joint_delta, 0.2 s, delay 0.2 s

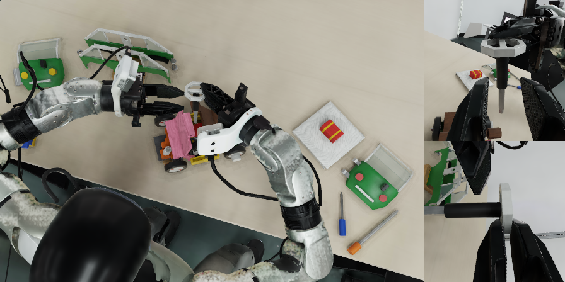R joints -57 -52 21 -9 3 -12 44, 331 -8 272, 41 89 -19, 30 6 95, 7. L joints -63 79 -50 -14 -101 10 -29, 301 34 255, 34 -94 -1, -90 -33 29, 28. Camera 55 -128 928, 28 11 -95, 36 -93 0

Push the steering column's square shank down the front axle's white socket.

R500500500500500500500493 L478461490508506517538499
